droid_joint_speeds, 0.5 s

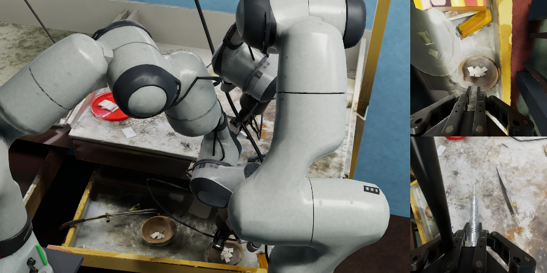R joints 14 32 5 -118 37 157 -83, 586 -67 49, 11 34 -93, 93 -37 -2, 25. L joints -60 54 7 -113 33 154 6, 347 -70 -153, 18 31 -93, -98 7 -17, 16. Camera -667 -316 1025, 76 21 -61, 27 -96 0

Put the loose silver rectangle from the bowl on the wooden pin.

[0.00, 0.00, 0.00, 0.00, 0.00, 0.00, 0.00, 1.00, 0.08, -0.32, 0.07, -0.40, 0.17, 0.26, 0.06, 1.00]
